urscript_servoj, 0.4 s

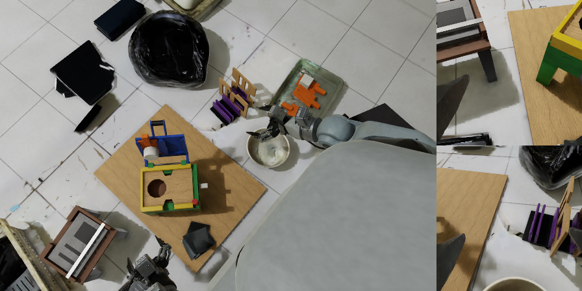R joints -120 49 43 113 33 -2 -6, 307 -339 237, 79 20 -57, 25 -97 1, 101. L joints 115 -74 -30 -122 -11 13 -1, 294 218 228, 80 -12 -59, -14 -99 0, 101. Camera 123 51 1200, 21 -23 -95, -75 -67 0
servoj([-2.0988, 0.8537, 0.7436, 1.9801, 0.5763, -0.0289, -0.1057]) # right
rq_move(0) # right
servoj([2.0116, -1.2832, -0.5212, -2.1264, -0.1954, 0.2334, -0.0230]) # left
rq_move(0) # left

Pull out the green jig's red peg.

servoj([2.0054, -1.1787, -0.4916, -2.1186, -0.1707, 0.2120, 0.0893]) # left
rq_move(41) # left
